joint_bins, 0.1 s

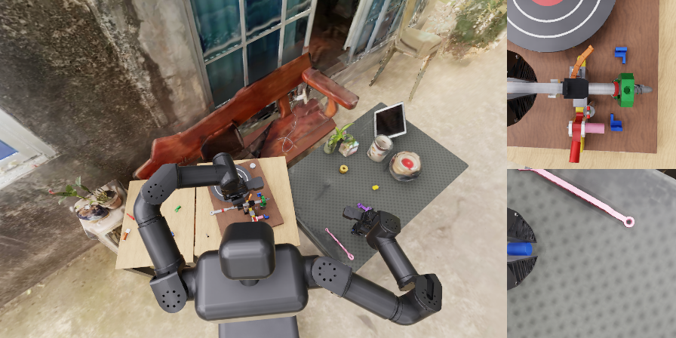R joints -104 -122 121 -125 1 32 69, 208 -525 44, 5 8 -100, 87 -49 0, 14. L joints -128 17 -118 -108 122 64 5, 347 29 163, 2 -5 -100, -97 -25 0, 12. Camera -93 -20 1300, 49 -3 -87, -9 -100 -2

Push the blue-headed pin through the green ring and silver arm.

128 128 128 128 128 128 128 0 132 127 131 132 128 130 129 0
